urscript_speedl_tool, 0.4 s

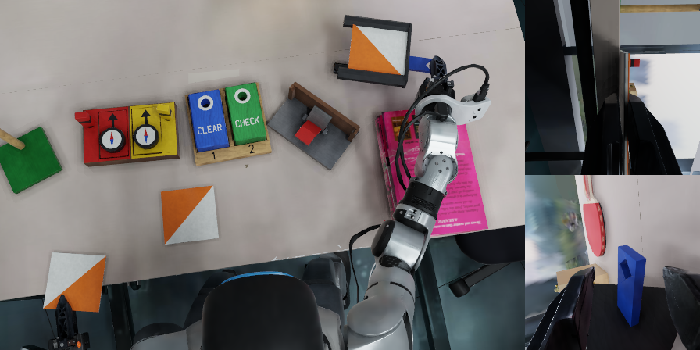R 311 842 392, 14 42 90, -7 91 -41, 47. L -360 919 -20, -21 0 98, 0 -100 0, 3. Camera 921, 0 97 23, 100 0 0

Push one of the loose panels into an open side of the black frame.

speedl(in_tool([0.000, 0.001, 0.025, -0.02, -0.01, -0.02]), a=5) # right
rq_move(108) # right
speedl(in_tool([0.000, 0.000, 0.000, 0.00, 0.00, 0.00]), a=5) # left
rq_move(255) # left
